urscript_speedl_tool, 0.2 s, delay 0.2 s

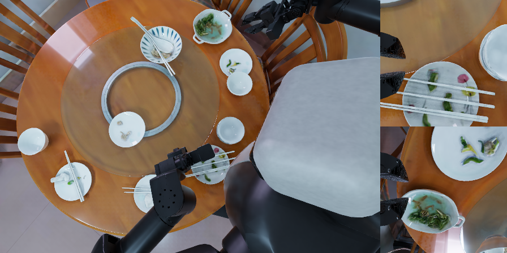R 256 736 613, -53 80 28, -72 -60 36, 27. L -13 772 17, 18 97 16, 38 8 -92, 21. Camera 855, 0 98 18, 100 0 0

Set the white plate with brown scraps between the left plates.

speedl(in_tool([0.003, 0.000, 0.003, 0.00, 0.00, 0.00]), a=5) # right
rq_move(178) # right
speedl(in_tool([-0.200, -0.123, 0.010, 1.11, -0.35, -0.09]), a=5) # left
rq_move(193) # left
